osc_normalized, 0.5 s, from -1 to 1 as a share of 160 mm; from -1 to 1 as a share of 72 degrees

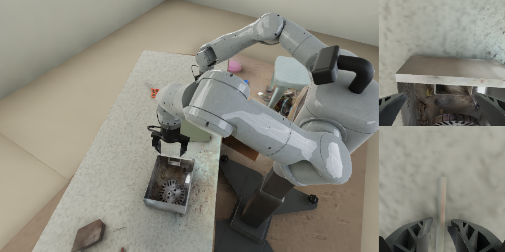R 514 -270 14, 0 0 -100, 97 -25 0, 23. L 429 214 102, -5 20 -98, -93 -38 -3, 77. Camera 128 572 853, 32 -54 -78, -86 -51 0

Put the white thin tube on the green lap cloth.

[0.008, 0.011, 0.002, 0.000, 0.000, 0.000, 0.51, -0.003, -0.002, 0.003, 0.000, 0.004, -0.003, -0.89]
